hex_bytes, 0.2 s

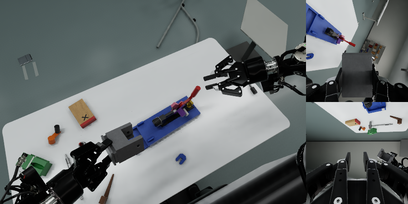R 178 559 348, -91 41 -5, 9 7 -99, 29. L -116 551 131, 62 32 72, -8 -89 45, 53. Camera 847, 0 89 45, 100 0 0

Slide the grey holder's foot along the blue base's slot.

77F8C2863786720850A8E7968768A271F77378FDB9
